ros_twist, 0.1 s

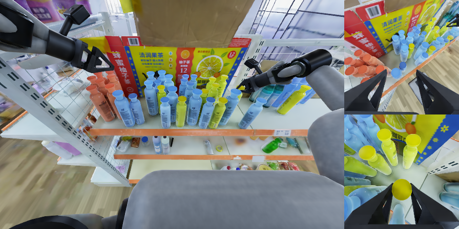R 563 -293 175, 55 36 -75, 54 -84 0, 38. L 440 288 344, 63 -44 -64, -57 -82 0, 69. Base. Camera 66 60 494, 69 0 -72, 1 -100 0

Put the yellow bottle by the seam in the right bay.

right_twist: {linear: {x: 0.012, y: -0.171, z: 0.092}, angular: {x: -0.05, y: -0.06, z: -0.27}}
right_gripper: {position: 0.000}
left_twist: {linear: {x: 0.000, y: 0.000, z: 0.000}, angular: {x: 0.00, y: 0.00, z: 0.00}}
left_gripper: {position: 0.070}
cmd_vel: {linear: {x: 0.000, y: 0.000}, angular: {z: 0.01}}
